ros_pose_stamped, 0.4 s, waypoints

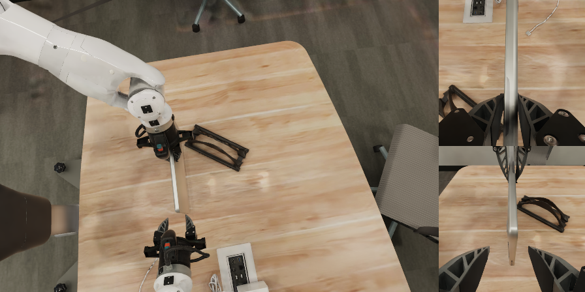R 452 -60 234, -1 70 -71, 100 1 0, 49. L 456 121 218, 2 -42 -91, -100 -1 -1, 14. Camera 566 -44 971, 4 24 -97, 99 -14 1
right_pose: {position: {x: 0.4519, y: -0.0599, z: 0.2337}, orientation: {x: -0.650, y: -0.658, z: -0.268, w: 0.271}}
right_gripper: {position: 0.0495}
left_pose: {position: {x: 0.4557, y: 0.1208, z: 0.2176}, orientation: {x: 0.694, y: -0.687, z: 0.158, w: 0.146}}
left_gripper: {position: 0.0136}

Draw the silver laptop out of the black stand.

right_pose: {position: {x: 0.4526, y: -0.0458, z: 0.2131}, orientation: {x: -0.650, y: -0.655, z: -0.271, w: 0.273}}
right_gripper: {position: 0.0405}
left_pose: {position: {x: 0.4515, y: 0.1207, z: 0.1980}, orientation: {x: 0.695, y: -0.686, z: 0.154, w: 0.150}}
left_gripper: {position: 0.0000}
